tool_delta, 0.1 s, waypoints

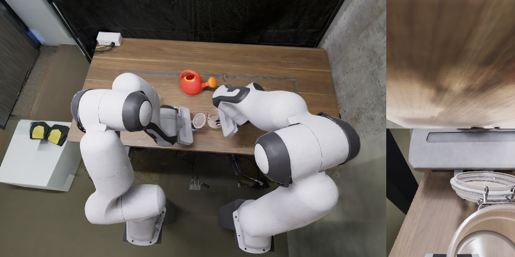R 121 978 438, -49 86 -13, -15 6 99, 6. L 13 1061 450, 86 51 9, -11 2 99, 9. Camera 1100, 0 92 38, 100 0 0

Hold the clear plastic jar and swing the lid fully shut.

R500500501500499502494 L501509517499499501501
